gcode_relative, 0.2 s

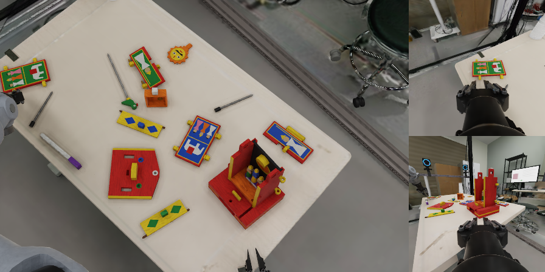R 378 114 43, 55 81 -21, 83 -56 -1, 20. L 180 910 42, 25 59 -77, 92 -39 0, 27. Camera 106 -6 1335, 28 31 -91, 74 -67 0

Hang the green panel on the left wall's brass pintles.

T1 G91 G1 X0.0 Y0.0 Z0.0 A0.0 B0.0 C0.0 S18.9
T2 G91 G1 X2.0 Y3.0 Z-4.7 A0.0 B0.0 C0.0 S28.4
